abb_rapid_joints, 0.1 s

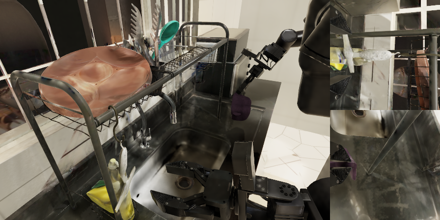R joints 56 -55 -32 -139 -99 40 -29, 273 -273 186, 45 29 -85, -3 -94 -33, 9. L joints 64 19 38 -119 45 -17 -14, 267 525 294, 98 14 -16, 14 -99 0, 75. Camera 80 769 666, 48 -72 -51, -84 -54 -4
T_ROB_R: MoveAbsJ [56.3,-55.4,-31.7,-139.5,-99.1,40.2,-28.9], vmax, fine, tool0;
T_ROB_R: g_MoveTo 9.2;
T_ROB_L: MoveAbsJ [63.8,19.3,38.0,-118.7,45.3,-17.1,-13.8], vmax, fine, tool0;
T_ROB_L: g_MoveTo 75.3;

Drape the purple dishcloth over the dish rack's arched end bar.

T_ROB_R: MoveAbsJ [49.2,-67.8,-31.4,-130.1,-106.0,44.4,-26.5], vmax, fine, tool0;
T_ROB_R: g_MoveTo 0.0;
T_ROB_L: g_MoveTo 76.0;
